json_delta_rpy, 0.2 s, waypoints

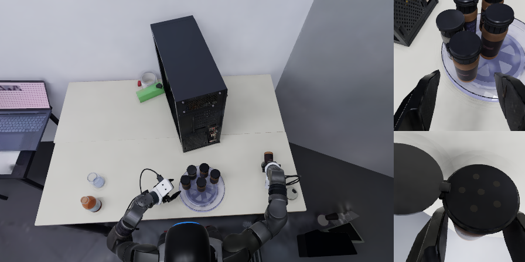R 364 -376 46, 55 -17 -82, 17 98 -9, 41. L 265 58 128, 49 -68 -55, -84 -54 -8, 54. Camera -9 -25 1117, 47 -2 -88, -6 -100 -1

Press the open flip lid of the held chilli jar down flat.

{"right": {"position": {"x": 3.7, "y": 59.0, "z": 36.9}, "rotation": {"roll": 8.5, "pitch": -3.2, "yaw": -0.2}, "grip": 0.00}, "left": {"position": {"x": -0.2, "y": -3.5, "z": 3.9}, "rotation": {"roll": 2.3, "pitch": -9.3, "yaw": -8.2}, "grip": 0.65}}
